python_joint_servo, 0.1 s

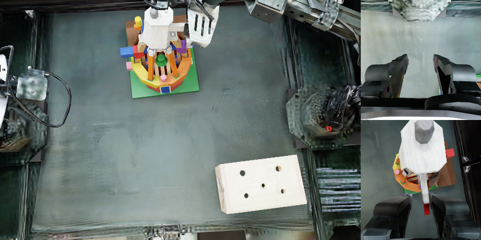R joints -25 1 -7 2 75 -15, 174 -67 275, 12 32 -94, 98 -17 7, 24. L joints 0 -38 25 0 103 -1, 4 327 273, 0 0 -100, 100 1 0, 38. Camera -191 -26 901, 23 -2 -97, -5 -100 0
right.servo_j([-0.441, 0.021, -0.120, 0.032, 1.308, -0.267])
right.gripper.move(0.024)
left.servo_j([-0.006, -0.671, 0.445, 0.002, 1.793, -0.022])
left.gripper.move(0.038)

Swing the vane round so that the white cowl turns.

right.servo_j([-0.406, 0.007, -0.106, 0.021, 1.303, -0.034])
left.gripper.move(0.040)
